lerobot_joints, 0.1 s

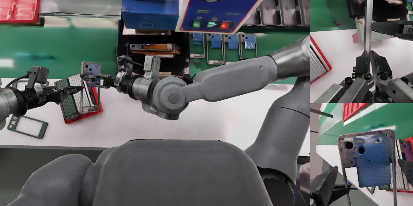R joints -148 -63 115 131 158 24 33, 303 233 262, 29 85 -45, 24 -51 -82, 87. L joints 39 74 16 -136 -128 22 48, 260 261 281, 40 -51 -76, -21 -86 47, 6. Camera 110 24 880, 18 0 -98, 2 -100 0
{"right_j1.pos": -147.9, "right_j2.pos": -63.4, "right_j3.pos": 115.0, "right_j4.pos": 130.9, "right_j5.pos": 157.8, "right_j6.pos": 24.0, "right_j7.pos": 33.4, "right_grip.pos": 99, "left_j1.pos": 38.6, "left_j2.pos": 73.7, "left_j3.pos": 15.6, "left_j4.pos": -136.1, "left_j5.pos": -128.2, "left_j6.pos": 21.9, "left_j7.pos": 47.9, "left_grip.pos": 7}

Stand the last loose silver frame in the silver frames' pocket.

{"right_j1.pos": -147.0, "right_j2.pos": -59.8, "right_j3.pos": 116.2, "right_j4.pos": 133.9, "right_j5.pos": 159.2, "right_j6.pos": 23.1, "right_j7.pos": 34.0, "right_grip.pos": 100, "left_j1.pos": 38.6, "left_j2.pos": 73.7, "left_j3.pos": 15.6, "left_j4.pos": -136.1, "left_j5.pos": -128.2, "left_j6.pos": 21.9, "left_j7.pos": 47.9, "left_grip.pos": 0}
